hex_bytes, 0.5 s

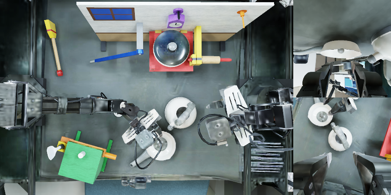R 210 629 -37, -39 92 -4, -32 -9 94, 40. L 52 801 -141, 56 56 -61, 76 -6 64, 41. Camera 868, 2 100 2, 100 -2 0

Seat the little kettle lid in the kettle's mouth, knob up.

8008008008008008005CC8607E792D800800800576
